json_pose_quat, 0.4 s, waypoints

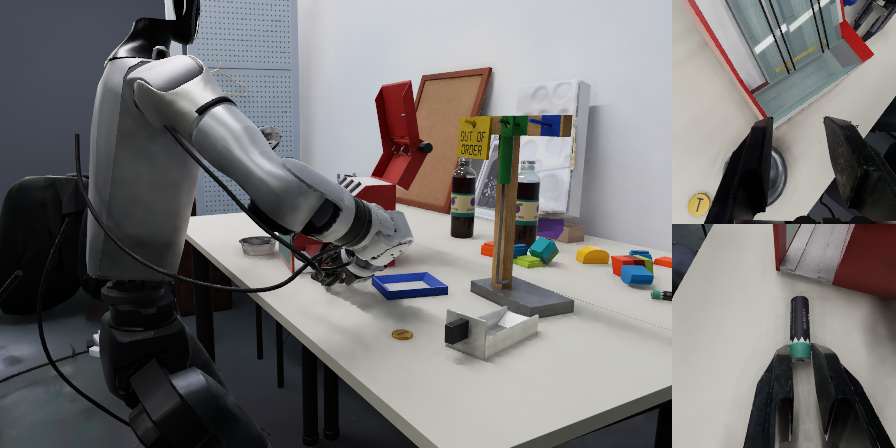R 240 -60 10, -15 81 -57, 98 17 -1, 14. L 213 150 127, 42 -57 -71, -71 -69 13, 34. Camera -95 -803 259, 42 89 -19, 91 -42 -1
{"right": {"position": [0.240, -0.060, 0.010], "rotation": [0.358, -0.572, -0.677, -0.294], "gripper": 0.014}, "left": {"position": [0.213, 0.150, 0.127], "rotation": [0.204, 0.861, -0.336, 0.322], "gripper": 0.034}}

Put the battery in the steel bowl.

{"right": {"position": [0.214, -0.053, 0.091], "rotation": [0.371, -0.573, -0.660, -0.315], "gripper": 0.000}, "left": {"position": [0.231, 0.066, 0.177], "rotation": [0.321, 0.693, -0.542, 0.351]}}
